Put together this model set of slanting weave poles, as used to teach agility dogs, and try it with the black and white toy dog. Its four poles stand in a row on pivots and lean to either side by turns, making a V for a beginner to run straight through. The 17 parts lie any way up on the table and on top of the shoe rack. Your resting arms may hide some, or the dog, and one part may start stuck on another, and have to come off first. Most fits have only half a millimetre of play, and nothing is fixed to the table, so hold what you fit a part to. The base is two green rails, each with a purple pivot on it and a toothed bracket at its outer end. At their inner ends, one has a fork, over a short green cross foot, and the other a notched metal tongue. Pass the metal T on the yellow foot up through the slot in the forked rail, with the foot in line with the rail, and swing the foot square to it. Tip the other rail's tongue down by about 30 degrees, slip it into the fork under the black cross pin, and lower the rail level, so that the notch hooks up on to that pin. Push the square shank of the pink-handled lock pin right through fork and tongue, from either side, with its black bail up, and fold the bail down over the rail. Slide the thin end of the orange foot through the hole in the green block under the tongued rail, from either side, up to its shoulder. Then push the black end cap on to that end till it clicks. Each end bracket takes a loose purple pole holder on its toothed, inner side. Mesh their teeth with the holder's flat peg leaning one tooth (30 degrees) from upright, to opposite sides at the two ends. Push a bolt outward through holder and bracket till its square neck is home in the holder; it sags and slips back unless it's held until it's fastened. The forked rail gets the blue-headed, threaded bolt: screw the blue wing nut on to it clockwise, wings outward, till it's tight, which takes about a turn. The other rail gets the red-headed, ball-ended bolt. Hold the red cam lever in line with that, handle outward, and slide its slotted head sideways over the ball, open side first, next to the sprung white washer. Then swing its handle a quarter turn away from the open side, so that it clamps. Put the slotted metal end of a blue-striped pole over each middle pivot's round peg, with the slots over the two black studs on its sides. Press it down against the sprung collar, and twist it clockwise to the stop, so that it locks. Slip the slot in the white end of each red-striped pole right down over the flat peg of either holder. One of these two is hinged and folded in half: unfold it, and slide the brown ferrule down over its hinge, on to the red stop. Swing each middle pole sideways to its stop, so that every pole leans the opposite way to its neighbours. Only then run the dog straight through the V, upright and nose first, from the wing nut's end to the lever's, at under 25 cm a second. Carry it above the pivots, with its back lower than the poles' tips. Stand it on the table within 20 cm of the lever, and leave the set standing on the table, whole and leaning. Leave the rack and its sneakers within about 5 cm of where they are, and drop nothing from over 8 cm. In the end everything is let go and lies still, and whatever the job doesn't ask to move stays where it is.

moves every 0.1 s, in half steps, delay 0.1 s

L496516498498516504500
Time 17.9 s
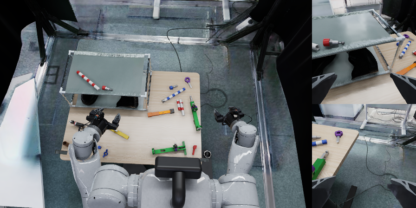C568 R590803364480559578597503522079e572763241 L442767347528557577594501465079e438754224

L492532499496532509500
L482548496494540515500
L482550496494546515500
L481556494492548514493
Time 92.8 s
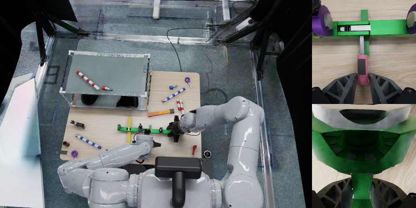C568 R511823335452588503493499400022e577697318 L486823320504596529599499490014e413745269

R500500504 L501502487
R502500505 L502502490
R500500504 L502502490
R500500504 L502502490
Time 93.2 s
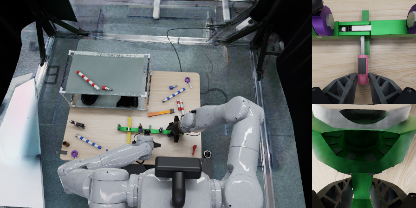C568 R510823335452588503493499400022e577697318 L486822320503596529599500490014e413745268

R500500504 L502502490
R500500504 L502502490
R500500504 L503502493
R500500504 L502502495
L500502496
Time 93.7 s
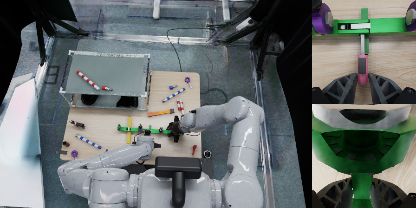C568 R511823336452588503493500400022e577697318 L486822319503596529599500489014e413745268

L502502496
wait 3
L499502497500496500490
L500504496501494498490
L499504497
hold
hold
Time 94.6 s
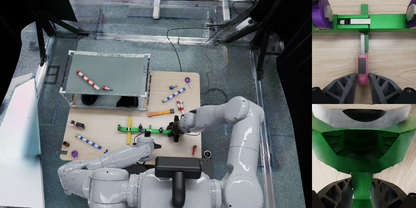C568 R511823336452588503493500400022e576697318 L486823318503596529600499492014e413745268

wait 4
L499498502501500503490
L497498501
hold
hold
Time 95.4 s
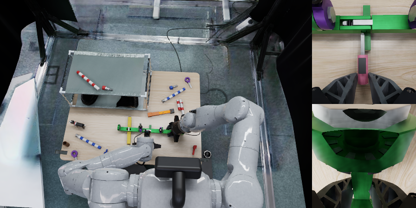C568 R511823336452588503493500400022e576697318 L485823318502596530600500492014e413745268

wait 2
L502500501
L503500503503500499490
L503500503
L504500502
hold
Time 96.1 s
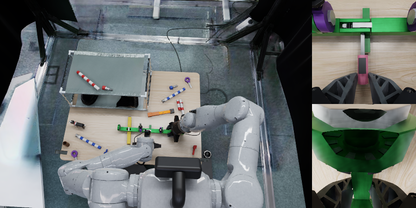C568 R511823336452588503493500400022e576697318 L486823319502595531600500492014e413745268

L502502501
hold
L500504500
L500502500
L499502502
L499500502
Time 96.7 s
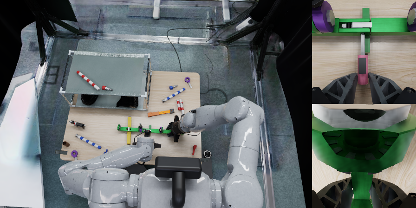C568 R511823336452588503493500400022e576697318 L486823319502595531600500492014e413746268

L497498501
L499498502
hold
L503498503
L504498502
L504500502
L502502501
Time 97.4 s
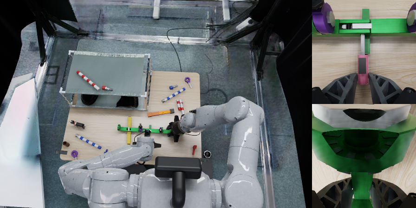C568 R511823336452588503493500400022e576697318 L486823319502595531600500492014e414746268

L501504503
L499504502
L498502504
L497500503e496494509
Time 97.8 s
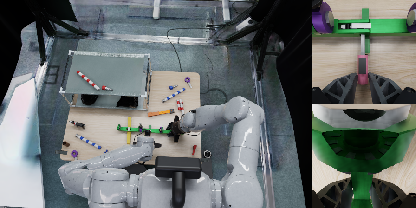C568 R511823336452588503493500400022e576697318 L486823320503595531600500492014e414745268

L497498503e495494511
hold
L500498500
L502498501
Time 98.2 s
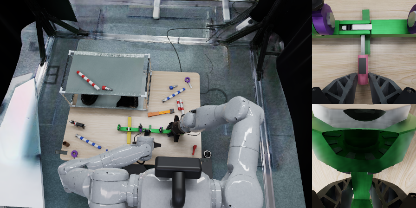C568 R511823336452588503493500400022e576697318 L486823320503595531600500492014e413745269

L500500504
L501502507
L501502512
L501500512
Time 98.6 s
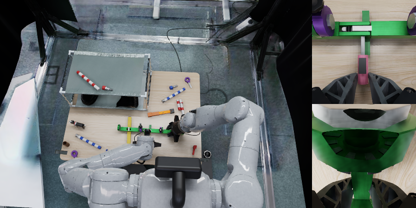C568 R511823336452588503493500400022e576697318 L486823321503595531600500492014e413745270

L500500509
L499500506
L499500506
L499500506
L499500506
L499500506
L499500506
L499500506
L499500506
L499500506
L499500506
L499500506
L499500506
L498500499
L498500495
L500500491500498500490
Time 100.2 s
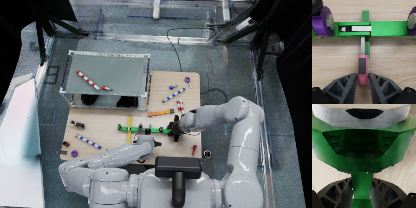C568 R511823336452588503493500400022e577697318 L486823321503595531600500492014e414745270

L500502489
L500502489
L501502487498498499490
L500500489
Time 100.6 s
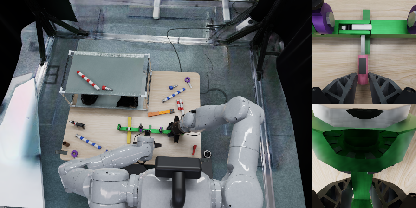C568 R511823335452588503493499400022e577697318 L486823319502595531600500493014e413745269

L501500494
hold
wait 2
L497500497
L497500497500502500490
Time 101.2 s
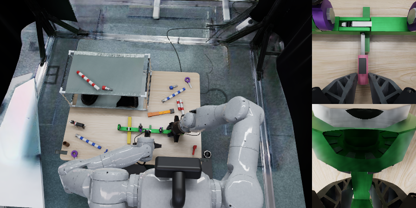C568 R511823336452588503493499400022e577697318 L486823318502595530600500493014e413745269

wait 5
L502500501
L503500503
L503500503
L502500505
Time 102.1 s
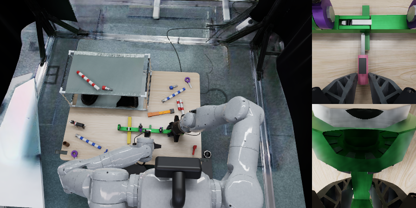C568 R511823336452588503493500400022e577697318 L486823318503595530600499492014e413745269

L500500504
L500502504
L499504502
L498504504
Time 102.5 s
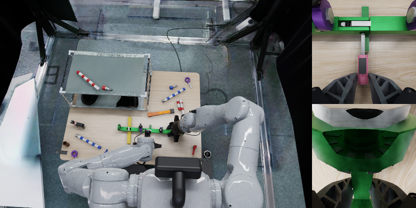C568 R511823336452588503493500400022e577697318 L486823319503595530600500492014e413745269

L497502503
L497500503
L497500503
L497498503
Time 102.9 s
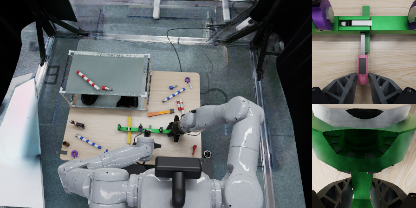C568 R511823336452588503493500400022e577697318 L486823319503595530600500492015e413745269

L497498503
L498496504
L500496504
L502496505
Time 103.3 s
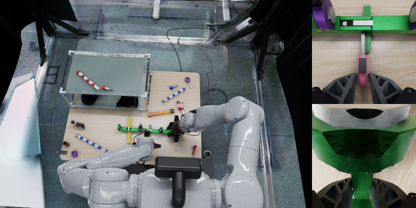C568 R511823336452588503493500400022e577697318 L486823319503595530600500492015e413745269

L503496503
L505498504
L505500504e500496511
L503500503e500496511
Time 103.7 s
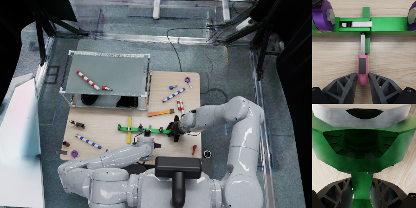C568 R511823336452588503493500400022e577697318 L486823319503595530600500492015e413745269

L499504502
L499504502
L497504503
L496502505
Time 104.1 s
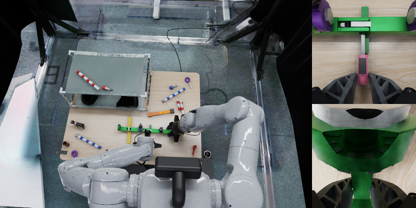C568 R511823336452588503493500400022e577697318 L486823319503595530600499492015e413744270

L496500505
L494500504
L494498504
L496496505
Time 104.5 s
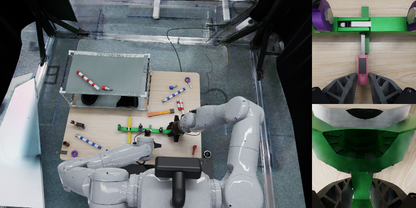C568 R511823336452588503493500400022e577697318 L486823319503595530600499492015e413744270

L498496505
L500496504
L503496503
L504498506
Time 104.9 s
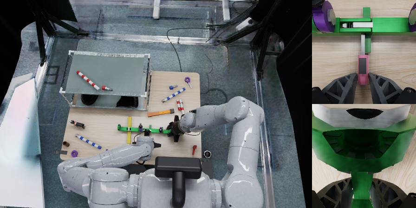C568 R511823336452588503493500400022e577697318 L486823319502595530600500492015e413744270

L502500510
L501502513
L500500515
L500500511
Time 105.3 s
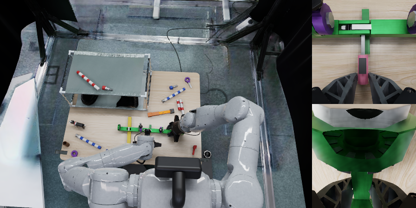C568 R511823336452588504493500400022e577697318 L486823320503595530600500492014e413744271

L499500508
L499500508
L499500508
L499500508
L499500508
L499500508
L499500508
L499500508
L499498508
L499498508
L499500508
L499500508
L499500506
L499500506
L500498500
L500498496498498499490
L500498491
L500498491
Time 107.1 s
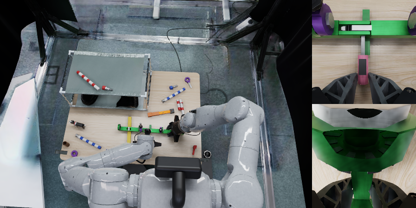C568 R511823336452588503493500400022e577697318 L486823320503596529600499493014e413744271

L499500488
L499500487497500501490
L499500487
L501500492
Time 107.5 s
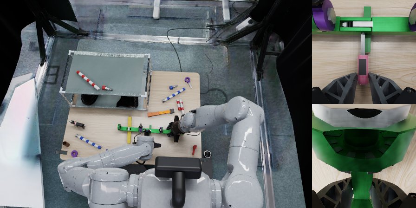C568 R511823336452588503493500400022e577697318 L486823318502596528600500493015e413744270

L502500496
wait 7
L500500500498502499490
hold
L498498504
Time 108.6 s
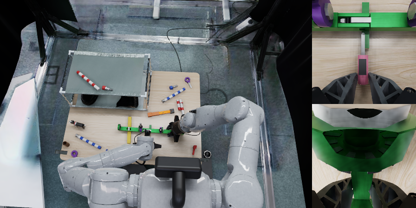C568 R511823336452588503493500400022e577697318 L486823318503596527600499492015e413744270

L498500504
L498500504
L498500504
L498498504
L498498504
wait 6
L499500502
L498500504
hold
hold
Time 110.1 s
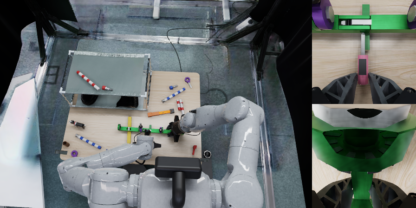C568 R511823336452588503493500400022e577697318 L486823318503596527600499492015e413744271

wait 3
L502500501
L501500503
L503500503
L503500503
L504502502500498500490
L502502501
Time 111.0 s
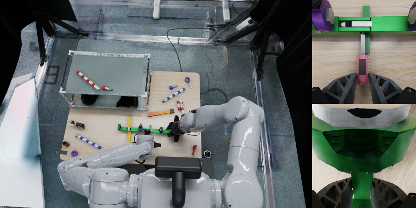C568 R511823336452588503493500400022e577697318 L486823319503596527600499492015e413744271

L500502500
L497502501
hold
L496502500
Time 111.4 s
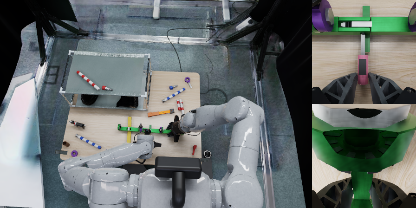C568 R511823336452588503493500400022e577697318 L486823319503596527600499492015e413744271

L496500500
L495500502e494492508
L496498500e495492511
L497498501
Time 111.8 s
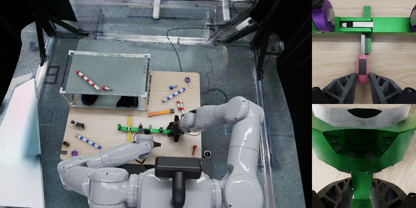C568 R511823336452588503493500400022e577697318 L486823319503596527600499493015e413744272

L497496501
L500496500
hold
L502498501
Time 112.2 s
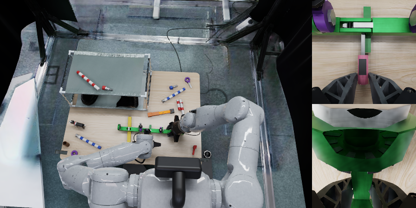C568 R511823336452588503493500400022e576697318 L486823319503596527600499493015e412743272

L504500502
hold
L504502500
L503504499
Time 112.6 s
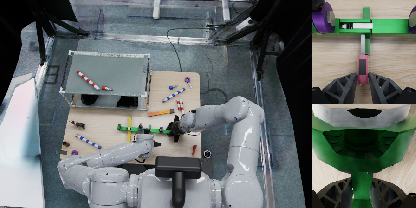C568 R511823336452588503493500400022e576697318 L486823320503596527600499493015e413743273

L503504499
L500504500
hold
L498504499
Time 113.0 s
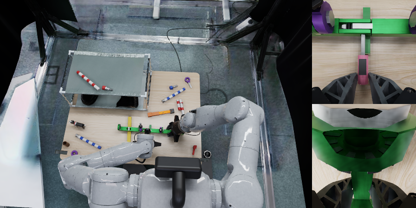C568 R511823336452588503493500400022e576697318 L486823320503596527600499493015e413743273

L498504499e496492509
L496502498e495492511
L494500499
L496500500
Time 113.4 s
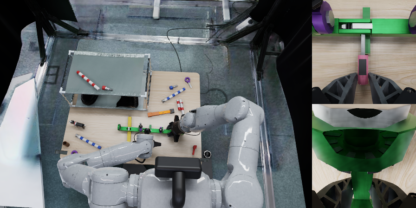C568 R511823336452588503493500400022e576697318 L486823320503596527600499493014e412742274

L496498498
L498498499
L497496501
L500496500
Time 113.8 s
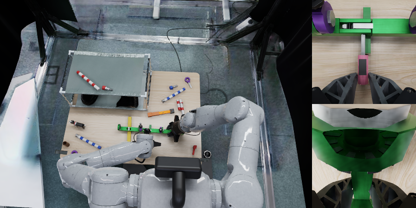C568 R511823336452588503493500400022e576697318 L486823320503596527600499493014e412742274

L502498501
L500500504
L501504507
L501502512
